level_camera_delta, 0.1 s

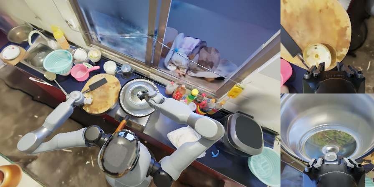R -6 1072 497, -38 77 52, -80 1 -60, 35. L -484 1177 455, -17 95 27, -8 26 -96, 34. Camera 1365, 0 91 42, 100 0 0

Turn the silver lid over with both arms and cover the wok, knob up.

R499502498500500500527 L500500500500500500499
